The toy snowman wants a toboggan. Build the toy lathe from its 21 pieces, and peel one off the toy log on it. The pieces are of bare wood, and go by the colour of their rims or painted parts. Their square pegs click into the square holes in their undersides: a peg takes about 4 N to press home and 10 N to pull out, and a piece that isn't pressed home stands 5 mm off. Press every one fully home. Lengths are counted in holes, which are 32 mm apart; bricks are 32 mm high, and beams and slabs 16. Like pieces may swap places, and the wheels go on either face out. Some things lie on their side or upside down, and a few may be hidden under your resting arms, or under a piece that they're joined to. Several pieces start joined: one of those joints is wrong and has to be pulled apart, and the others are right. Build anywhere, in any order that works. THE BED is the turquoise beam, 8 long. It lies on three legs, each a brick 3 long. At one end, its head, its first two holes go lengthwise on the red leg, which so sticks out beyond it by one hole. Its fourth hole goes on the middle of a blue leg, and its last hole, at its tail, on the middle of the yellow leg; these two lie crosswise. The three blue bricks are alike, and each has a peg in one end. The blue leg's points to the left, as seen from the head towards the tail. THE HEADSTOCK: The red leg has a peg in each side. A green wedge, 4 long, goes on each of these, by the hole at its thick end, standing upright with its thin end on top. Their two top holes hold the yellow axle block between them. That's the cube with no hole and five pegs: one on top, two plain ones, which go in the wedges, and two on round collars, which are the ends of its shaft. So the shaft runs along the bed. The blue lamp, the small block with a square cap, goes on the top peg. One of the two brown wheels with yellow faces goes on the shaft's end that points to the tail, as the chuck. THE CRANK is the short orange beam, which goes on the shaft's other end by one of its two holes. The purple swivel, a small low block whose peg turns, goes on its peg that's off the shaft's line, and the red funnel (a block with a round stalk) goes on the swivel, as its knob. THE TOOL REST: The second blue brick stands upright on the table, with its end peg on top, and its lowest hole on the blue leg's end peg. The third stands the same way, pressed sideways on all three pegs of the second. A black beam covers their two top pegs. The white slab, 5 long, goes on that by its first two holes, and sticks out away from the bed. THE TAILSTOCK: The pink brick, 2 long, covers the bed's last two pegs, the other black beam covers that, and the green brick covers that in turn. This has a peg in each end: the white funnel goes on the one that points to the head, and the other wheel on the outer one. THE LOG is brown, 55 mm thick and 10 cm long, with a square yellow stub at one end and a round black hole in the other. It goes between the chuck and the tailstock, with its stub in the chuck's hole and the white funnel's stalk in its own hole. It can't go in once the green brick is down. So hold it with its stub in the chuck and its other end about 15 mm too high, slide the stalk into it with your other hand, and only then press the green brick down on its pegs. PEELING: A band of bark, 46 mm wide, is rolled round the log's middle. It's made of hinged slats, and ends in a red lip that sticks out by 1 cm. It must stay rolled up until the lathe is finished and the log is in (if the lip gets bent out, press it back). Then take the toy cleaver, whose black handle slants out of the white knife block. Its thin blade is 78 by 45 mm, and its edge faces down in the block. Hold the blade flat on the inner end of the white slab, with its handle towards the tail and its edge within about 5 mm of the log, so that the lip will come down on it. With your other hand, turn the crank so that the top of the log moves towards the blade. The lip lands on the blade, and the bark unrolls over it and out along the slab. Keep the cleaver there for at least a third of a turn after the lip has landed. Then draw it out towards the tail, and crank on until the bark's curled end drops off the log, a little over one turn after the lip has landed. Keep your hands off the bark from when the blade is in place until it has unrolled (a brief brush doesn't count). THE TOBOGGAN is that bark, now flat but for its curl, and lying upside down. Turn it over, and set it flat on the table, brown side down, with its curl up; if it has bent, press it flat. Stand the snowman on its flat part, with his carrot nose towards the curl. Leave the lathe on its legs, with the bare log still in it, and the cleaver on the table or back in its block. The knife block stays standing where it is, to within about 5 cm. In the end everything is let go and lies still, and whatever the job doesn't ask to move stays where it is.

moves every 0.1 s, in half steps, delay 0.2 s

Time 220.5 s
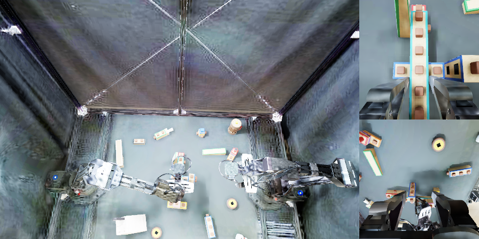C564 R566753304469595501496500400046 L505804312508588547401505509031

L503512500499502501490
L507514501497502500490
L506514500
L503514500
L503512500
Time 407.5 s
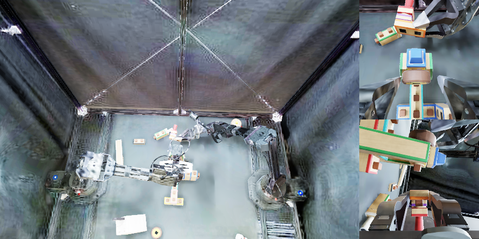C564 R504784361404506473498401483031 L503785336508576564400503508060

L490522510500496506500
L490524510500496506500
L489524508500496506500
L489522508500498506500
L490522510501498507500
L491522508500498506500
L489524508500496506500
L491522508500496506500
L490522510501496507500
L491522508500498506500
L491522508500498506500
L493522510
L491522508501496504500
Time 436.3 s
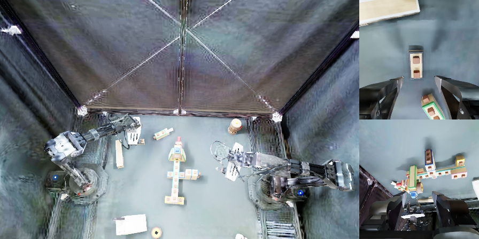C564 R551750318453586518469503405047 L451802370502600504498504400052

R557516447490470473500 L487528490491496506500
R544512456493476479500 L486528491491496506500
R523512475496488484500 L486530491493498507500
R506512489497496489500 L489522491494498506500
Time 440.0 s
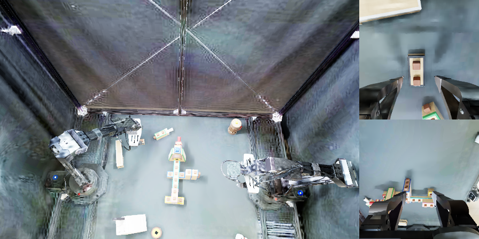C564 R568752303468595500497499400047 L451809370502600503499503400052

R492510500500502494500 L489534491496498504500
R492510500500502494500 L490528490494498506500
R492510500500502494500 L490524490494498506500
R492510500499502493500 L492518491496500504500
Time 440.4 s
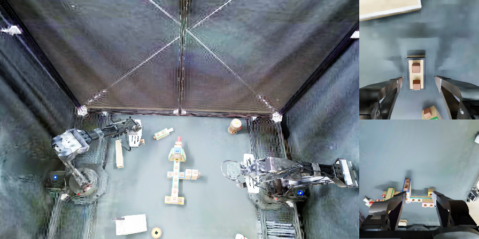C564 R568752303468595500497499400047 L451811370502600503498503400052

R492510500500502492500 L492516491
R491510503501502493500 L492516491
R492508500500502494500 L492516491
R492508500500502494500 L492516491
R492508500500502494500 L492516491
R490508501500502494500 L493514493
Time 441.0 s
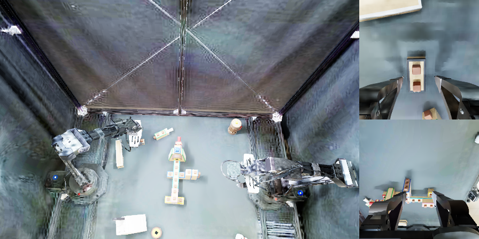C564 R568752303468595500497499400047 L450812370501600503499503400052

R492508500500502494500 L494510494
R492508500500502494500 L497504497
R492508500500502494500 L497502497
R492508500500502494500 L497504497
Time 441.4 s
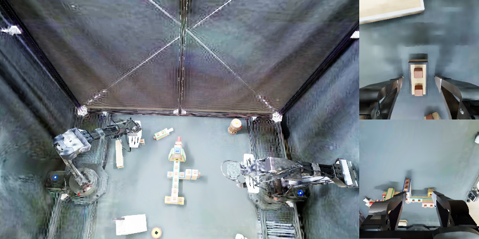C564 R568752303468595500497499400047 L449814369500600501499501400052

R492508500500502494500
R492508500500502494500
R492508500500502494500
R492508500500502494500
R490508501500502494500
R490508501500502494500
R492508500500502494500
R492508500500502494500
R490508501500502494500
R492508500500502494500
R490508501500502494500
R492508500500502494500
R492508500500502494500 L500500500500498500460
R492508500500502494500 L501500501500500500460
R492508500500502494500 L500500500500500500462
R492508500500502494500 L500500500500500500470
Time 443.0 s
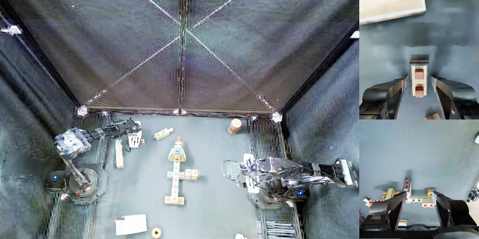C564 R568752303468595500497499400047 L449814369500600501499501400034

R490508501500502494500 L501500501500500500470
R492510500499502493500 L500500500500500500470
R492508500500502494500
R492508500500502494500
R490508501500502494500
R490508501500502494500
R492508500500502494500
R492508500500502494500
R490508501500502494500
R490508501500502494500
R492508500500502494500
R492508500500502494500
R492508500500502494500
R492508500500502494500
R490508501500502494500
R492508500500502494500
R492508500500502494500
R490508501500502494500
R492508500500502494500
R492508500500502494500
R490508501500502494500
R490508501500502494500
R492508500500502494500
R492508500500502494500
R492508500500502494500
R490508501500502494500
R490508501500502494500
R490508501500502494500 L500486500
R492508500500502494500 L501472501
R492508500500502494500 L503442503
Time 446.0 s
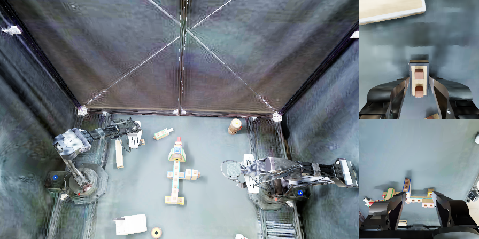C564 R568752303468595500497499400047 L449814369499600501499501400030

R490508501500502494500 L510414507
R490508501500502494500 L511380509
R490508501500502494500 L513358507
R492508500500502494500 L530354490501516496490
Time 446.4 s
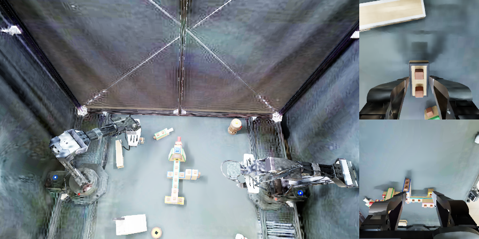C564 R568752303468595500497499400047 L449805369498600500499500400030

R492508500500502494500 L550362473501530496490
R492508500500502494500 L581396448503550494490
R490508501500502494500 L602428430504562496490
R490508501500502494500 L609454417504568496490
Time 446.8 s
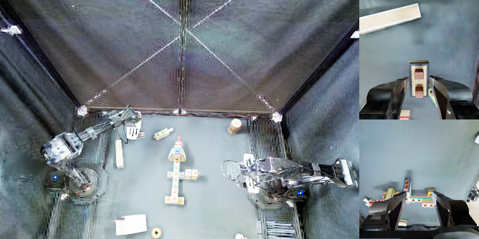C564 R568752303468595500497499400047 L453784367498600499489499401030

R492508500500502494500 L607472412501570499490
R492508500500502494500 L602478405501568499490
R492508500500502494500 L597480399501568499490
R490508501500502494500 L591482387500568497490
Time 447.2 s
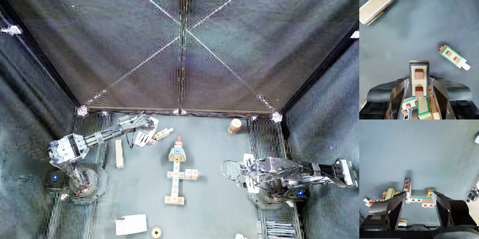C564 R568752303468595500497499400047 L471776353499600501450500413030

R490508501500502494500 L586480382500568497490
R490508501500502494500 L576480372500568497490
R492508500500502494500 L569480368500568497490
R490508501500502494500 L559482363501568496490
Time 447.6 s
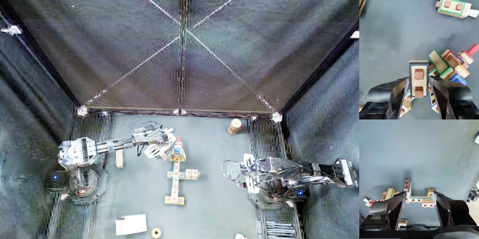C564 R568752303468595500497499400047 L486774334499600500419499441030

R490508501500502494500 L552482362501566496490
R492508500500502494500 L541490356500566497490
R490508501500502494500 L534496355500564497490
R490508501500502494500 L521528390500546497490
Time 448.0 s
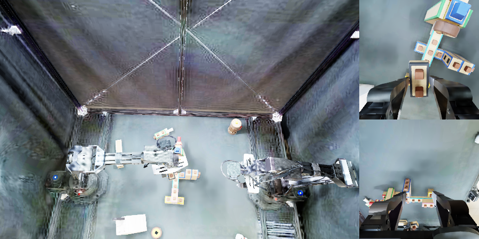C564 R568752303468595500497499400047 L496773311499600500402499478030

R492508500500502494500 L513554428500530494490
R492508500500502494500 L509556469500514494490
R490508501500502494500 L503546489500506497490
R490508501500502494500 L499530496
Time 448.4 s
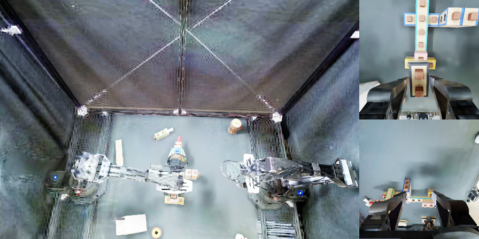C564 R568752303468595500497499400047 L499779294500600500400500504030

R490508501500502494500 L500522494
R492508500500502494500 L499512496
R492508500500502494500 L500502494
R492508500500502494500 L499500496
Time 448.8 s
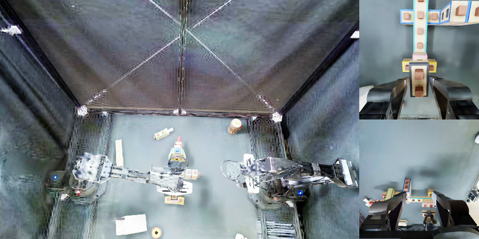C564 R568752303468595500497499400047 L499785294500600500400500505030

R490508501500502494500 L499498496
R492508500500502494500 L500498494
R490508501500502494500 L500496497
R492508500500502494500 L499496496
R490508501500502494500 L500496494
R490508501500502494500 L500496494
R492508500500502494500 L500496494
R492508500500502494500 L500496494
R492508500500502494500 L500496494
R492508500500502494500 L501496496
R492508500500502494500 L501496496
R490508501500502494500 L500496494
R490508501500502494500 L500496494
R492508500500502494500 L501496496
R492508500500502494500 L500498494
R490508501500502494500 L501496496
R490508501500502494500 L500496494
R492508500500502494500 L500496494
R492508500500502494500 L501496496
R490508501500502494500 L501496496
R490508501500502494500 L500498494
R490508501500502494500 L500496494
R492508500500502494500 L500502494
R492508500500502494500 L500508494
R492508500500502494500 L500512494501504499490
R490508501500502494500 L499514493
R490508501500502494500 L500514494
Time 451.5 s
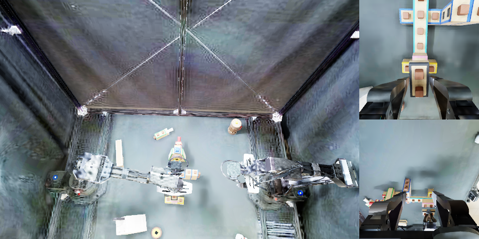C564 R568752303468595500497499400047 L499786294500600500400500505030

R492508500500502494500 L500514492501506499490
R492508500500502494500 L499510493
R490508501500502494500 L500510492
R490508501500502494500 L499510493
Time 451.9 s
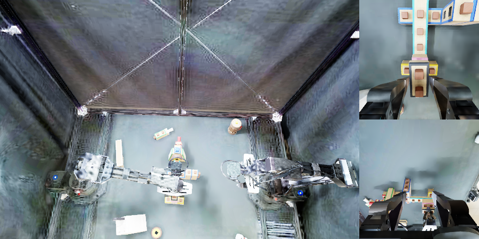C564 R568752303468595500497499400047 L500789294500600501400500506030

R490508501500502494500 L499508493
R492508500500502494500 L499508493
R492508500500502494500 L499508493
R490508501500502494500 L499510493
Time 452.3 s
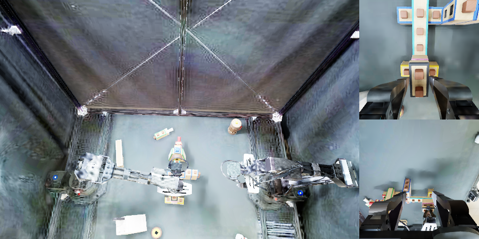C564 R568752303468595500497499400047 L499791294500600501400500506030

R490508501500502494500 L500500500500500500490
R490508501500502494500 L500500500
R492508500500502494500 L501498499
R492508500500502494500
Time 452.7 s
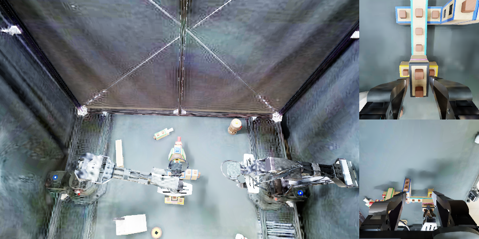C564 R568752303468595500497499400047 L500791294501600501400501506030

R490508501500502494500
R490508501500502494500 L501498496
R492508500500502494500 L503498497
R492508500500502494500 L499500499
R490508501500502494500 L497500500
R490508501500502494500 L496504501501502501490
R490508501500502494500 L494506503
R492508500500502494500 L491508503501504504490
R492508500500502494500 L489506503503504506490
R492508500500502494500 L484506504501502507490
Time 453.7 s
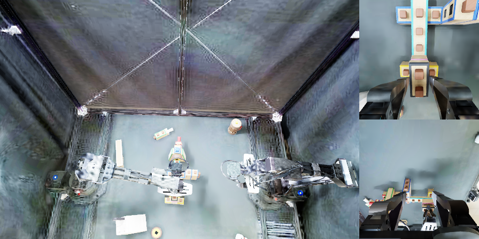C564 R568752303468595500497499400047 L500791294500600501400500506030

R490508501500502494500 L484504504501502507490
R490508501500502494500 L493502501500502503490
R490508501500502494500 L503504500501502499490
R492508500500502494500 L510506496500502494490
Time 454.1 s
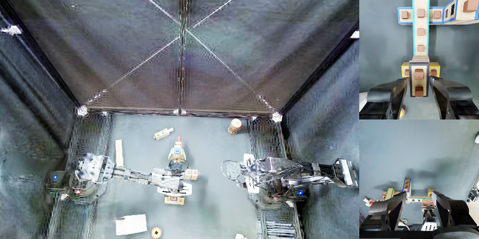C564 R568752303468595500497499400047 L499791294498600501400498507030

R492508500500502494500 L517506497500500492490
R492508500500502494500 L507506496500502497490
R490508501500502494500 L492510500501502504490
R490508501500502494500 L483508500503500509490
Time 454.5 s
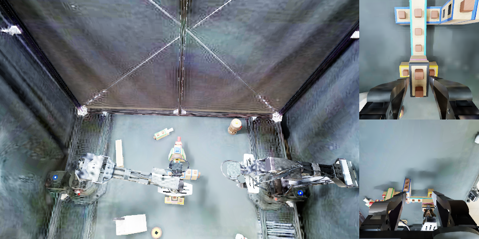C564 R568752303468595500497499400047 L500791294501600501400500507030

R490508501 L476506498503500511490
R492508500500502494500 L487504496501502504490
R492508500500502494500 L500508494501500499490
R492510500500502494500 L509508492500502494490
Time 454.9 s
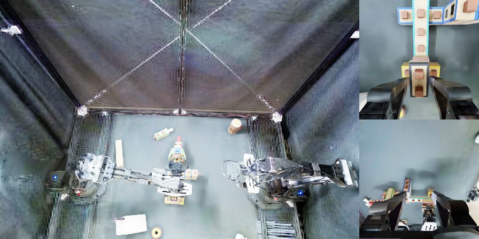C564 R568752303468595500497499400047 L499791294498600501400498507030

R492510500500502494500 L514508492500502492490
R492510500499502493500 L504504493500502497490
R493510501500502492500 L487504496501500504490
R492510500500502494500 L480504494503500509490
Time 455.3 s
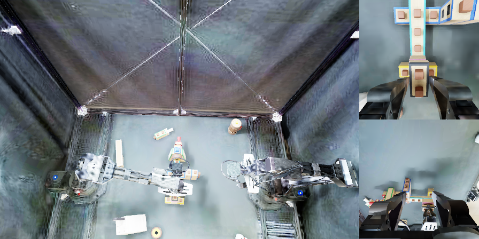C564 R568752303468595500497499400047 L500791294501600501400501507030

R490508501500502494500 L475502494503502511490
R490508501500502494500 L487502493501502504490
R492510500500502494500 L501504490500502497490
R492510500500502494500 L510504487499502493490
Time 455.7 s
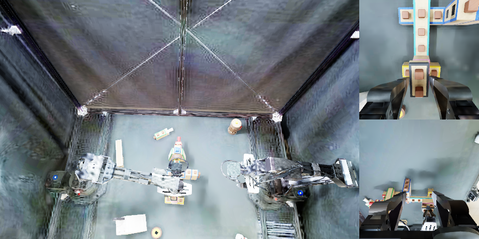C564 R568752303468595500497499400047 L499791294498600501400498506030

R492510500500502494500 L516504487499502490490
R493510501499502493500 L504504487500502497490
R493510501500502492500 L487504490501502504490
R493510501501502493500 L480504491503502509490
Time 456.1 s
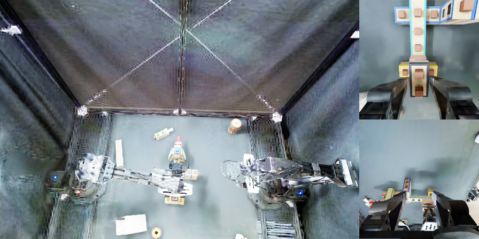C564 R568752303467595500497499400047 L500791293501600501400501507030

R492508500500502494500 L475502491501502510490
R492508500500502494500 L487502490501502504490
R492508500500502494500 L500502489500502497490
R490508501500502494500 L509504486500502494490
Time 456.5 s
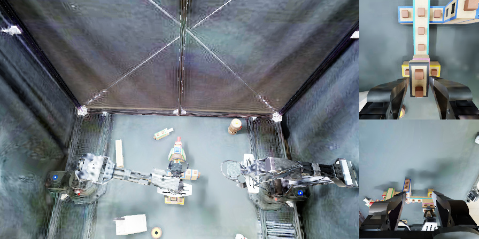C564 R568752303468595500498500400047 L499791293498600501400498507030

R492508500500502494500 L511506486499502493490
R492508500500502494500 L510502485499502493490
R492508500500502494500 L501502493
R492508500500502494500 L493500499501502501490
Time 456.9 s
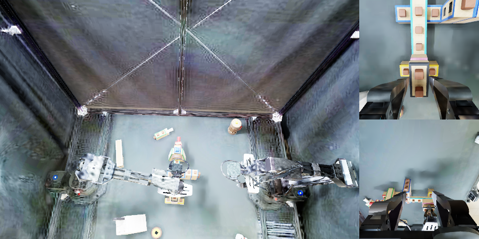C564 R568752303468595500498500400047 L500792293500600501400500507030

R492508500500502494500 L490502504501502504490
R492508500500502494500 L490504504
R492510500500502494500 L493504501
R492510500499502493500 L494506503
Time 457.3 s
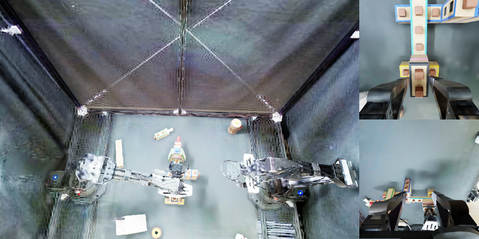C564 R568752303468595500498500400047 L500793293500600501400500506030

R492510500499502493500 L496504501
R492508500500502494500 L497504500
R490508501500502494500 L500500500
R490508501500502494500
R490508501500502494500
R490508501500502494500
R492510500500502494500
R492508500500502494500
R492510500500502494500
R490510501500502494500
R490508501500502494500
R492510500501502493500
R492510500500502494500
R492510500499502493500
R492508500499502493500
R492510500500502494500
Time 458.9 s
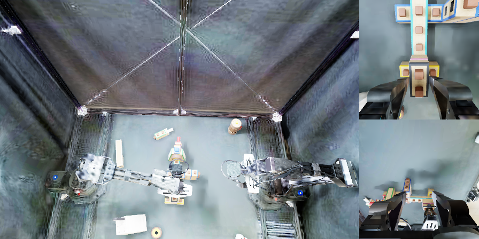C564 R568752303467595500498500400047 L500793293499600501400499507030

R490508501500502494500
R491510503501502493500
R491510503500502494500
R492510500499502493500
R492510500500502494500
R492510500500502494500
R491510503500502494500
R493510501500502492500
R492508500501502493500
R491510503500502494500
R490508501500502494500
R490508501500502494500
R492510500499502493500
R492510500500502494500
R492510500500502494500
R491510503501502493500 L497506500
R491508503499504493500 L496516501500500503490
R492508500500502494500 L496522501
R490508501500502494500 L493530501501500504490
R490508501500502494500 L490536504501500507490
R492510500499502493500 L489532503501500507490
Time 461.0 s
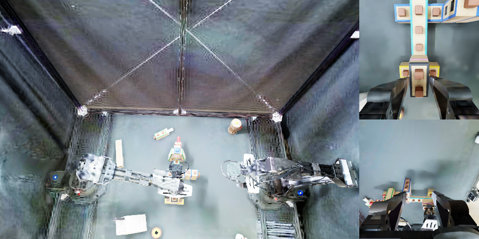C564 R568752303468595500498500400047 L500794293499600501400499507030

R492510500500502494500 L491530503
R492510500500502494500 L491530503
R490508501500502494500 L491528503
R492508500499502493500 L491528503
R492510500500502494500 L491528503
R491510503500502494500 L491528503
R491510503501502493500 L491528503
R493510501500502492500 L491528503
R493510501499502493500 L491528503
R490508501500502494500 L491526503
R490508501500502494500 L500500500500500500490
R490508501500502494500
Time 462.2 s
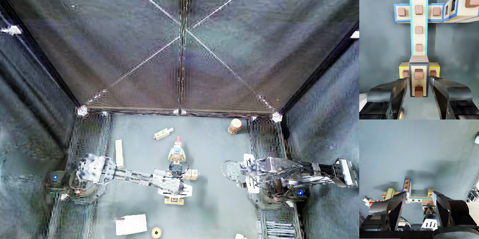C564 R568752303468595500498499400047 L499794293499600501400499507030

R490508501500502494500 L500502500
R490508501500502494500
R490508501500502494500
R490508501500502494500
R490508501500502494500
R490508501500502494500
R490508501500502494500
R492506500
R493504501
R493504501
R493504501
R492504500
R493504501
R494502500
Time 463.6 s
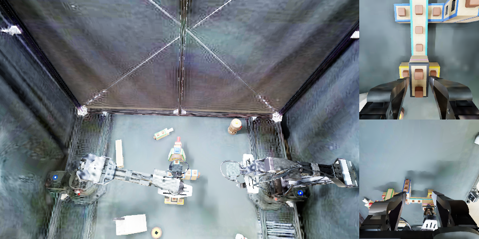C564 R567752303469595500498499400047 L499794293499600501400498507030

R494502500
R494502500
R496502501
R496502501
R496502501
R494502500
R494502500
R494502500
R496502501
R496502501
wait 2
R496500501
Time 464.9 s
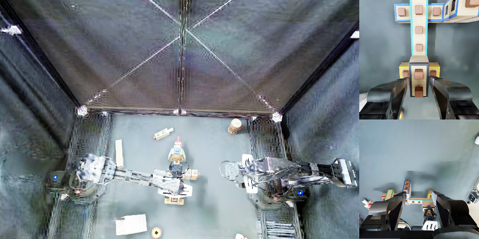C564 R567753303470595500498499400047 L499794293499600501400498507030

L500502500500500500518
L500502500500500500518
L500502500500500500514
hold
L503494500
L501494499
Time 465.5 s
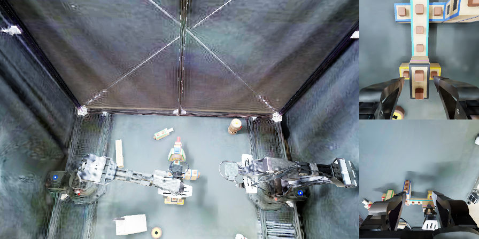C564 R567753303470595500498499400047 L499795293497600501400497507047

L503494500
L503480500
L501468499
L506442500
L507420499
L483410534501496493500
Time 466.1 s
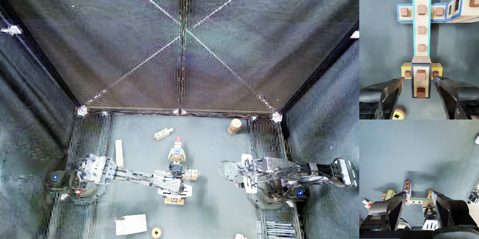C564 R567753303470595500497499400047 L499794293496600502400495507047

L459408569504492490500
L433422600507488490500
L413442608509486492500
L399458603507488493500
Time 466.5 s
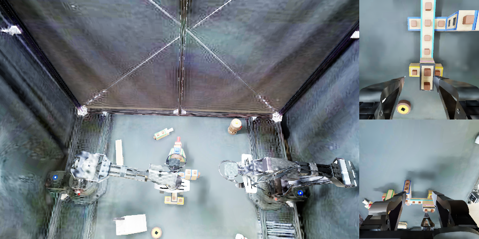C564 R567753303470595500497499400047 L494783299497600503400496505047

L393468594507488493500
L386478587509488494500
L379488580510488496500
L374500568510488496500
